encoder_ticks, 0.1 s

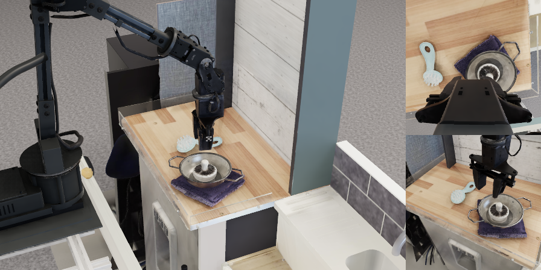R joints -4 5 29 2 55 6, 276 -20 84, -1 0 -100, -22 -98 0, 37. Camera -119 -914 716, 34 77 -54, 91 -40 0
1997,2111,2383,2072,2676,2116,37

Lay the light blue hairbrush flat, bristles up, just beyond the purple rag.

2121,2137,2328,2070,2687,2199,42
